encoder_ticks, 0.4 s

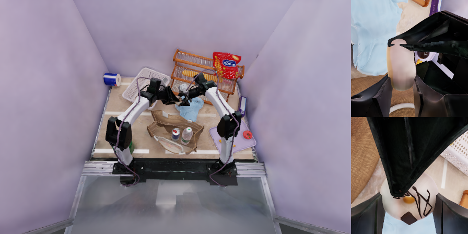R joints 22 124 118 -60 -59 -73, 408 -7 195, -11 88 -45, 96 21 18, 56. L joints -24 105 88 -22 34 -47, 399 12 208, 38 -76 -53, -5 -59 81, 24. Camera -108 49 967, 45 -4 -89, 0 -100 5
2295,3454,3396,1369,1373,1214,56,1778,3239,3045,1796,2439,1510,24

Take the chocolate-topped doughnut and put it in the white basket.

2295,3454,3396,1369,1373,1214,85,1778,3239,3045,1796,2439,1510,4
